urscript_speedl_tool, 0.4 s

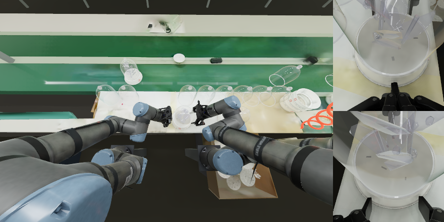R 190 737 200, -52 85 -5, -8 1 100, 76. L 32 729 185, 52 85 4, 9 -1 -100, 0. Camera 755, 1 94 33, 100 -1 0

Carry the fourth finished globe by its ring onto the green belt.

speedl(in_tool([0.016, 0.001, -0.028, 0.00, 0.00, 0.00]), a=5) # right
rq_move(36) # right
speedl(in_tool([0.018, 0.000, -0.026, 0.00, 0.00, 0.00]), a=5) # left
rq_move(255) # left
